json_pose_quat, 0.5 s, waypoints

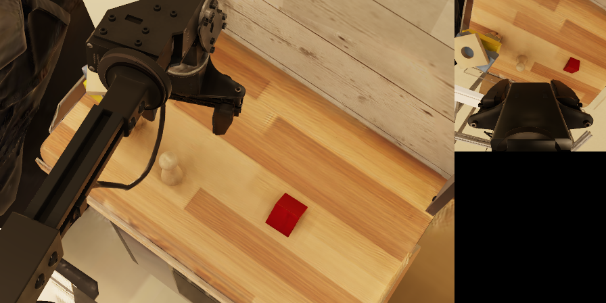R 254 68 161, -9 -4 -100, 41 -91 0, 56. Camera 74 -109 767, 27 19 -94, 59 -81 0
{"arm": {"position": [0.254, 0.068, 0.161], "rotation": [0.010, 0.977, 0.208, -0.047], "gripper": 0.056}}

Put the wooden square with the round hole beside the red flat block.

{"arm": {"position": [0.255, 0.133, 0.166], "rotation": [0.001, 0.960, 0.281, -0.014]}}
